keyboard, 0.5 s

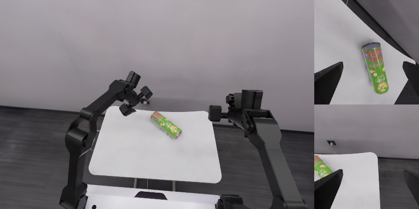R 304 545 401, 4 67 74, 100 0 -5, 86. L -80 699 545, 32 90 30, 77 -43 47, 86. Camera 890, 1 78 62, 100 -1 0

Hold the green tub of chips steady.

L> d58 f67 s12 k11 q8 l2
